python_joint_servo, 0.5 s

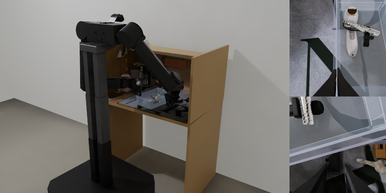R joints -26 32 43 -63 -20 48 37, 521 -215 15, 13 35 -93, 93 -36 0, 31. L joints -6 2 -45 92 -6 41 -51, 418 -9 73, 62 -4 -79, -7 -100 -1, 1. Torso joints 17. Base. Camera -1097 -1336 795, 72 61 -34, 65 -76 0
right.servo_j([-0.454, 0.556, 0.747, -1.097, -0.341, 0.834, 0.642])
right.gripper.move(0.031)
left.servo_j([-0.108, 0.037, -0.789, 1.610, -0.101, 0.714, -0.894])
left.gripper.move(0.001)
torso.move(0.017)
base.move(0.000, 0.000, 0.000)

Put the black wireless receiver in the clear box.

right.servo_j([-0.453, 0.556, 0.748, -1.097, -0.336, 0.832, 0.639])
right.gripper.move(0.005)
left.gripper.move(0.000)
